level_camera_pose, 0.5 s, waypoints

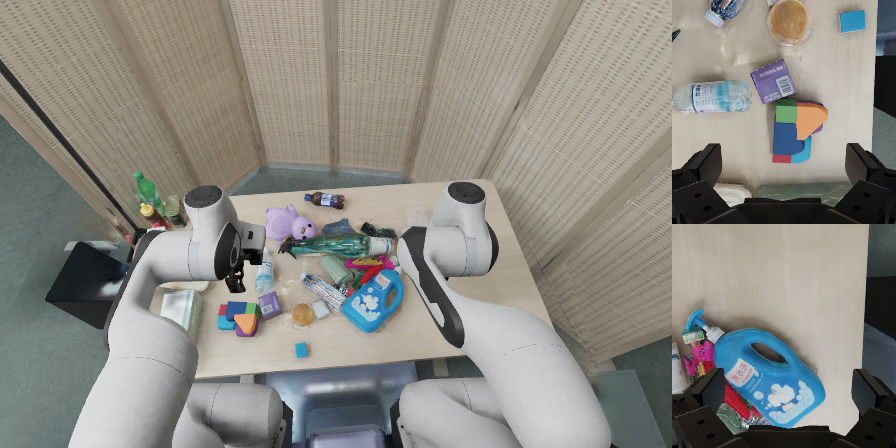R 235 856 417, -1 100 -2, 4 -2 -100, 85. L -257 847 409, 0 100 -1, 2 -1 -100, 85. Camera 1151, -1 83 55, 100 2 0
R559714354499600498504498400085 L436712352500600499502499400085

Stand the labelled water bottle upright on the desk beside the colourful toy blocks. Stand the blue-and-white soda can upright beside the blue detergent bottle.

R562718362502600498502498400085 L434719360500600493519494402085
